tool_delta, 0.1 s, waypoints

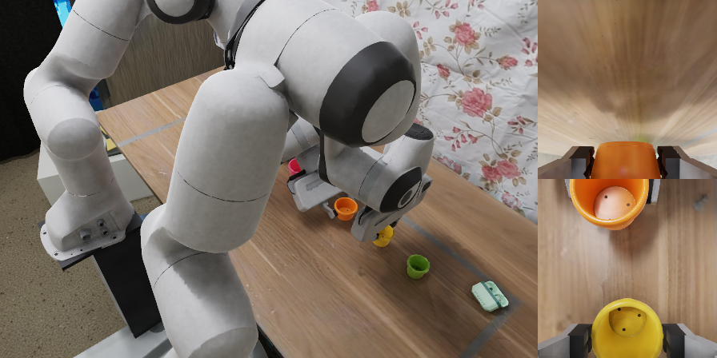R 261 766 610, -2 100 -2, 79 2 61, 50. L 180 792 695, 47 57 -68, 83 -1 56, 46. Camera 837, 0 70 71, 100 0 0

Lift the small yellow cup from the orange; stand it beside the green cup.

R500509521497500497495 L511517511492501493496
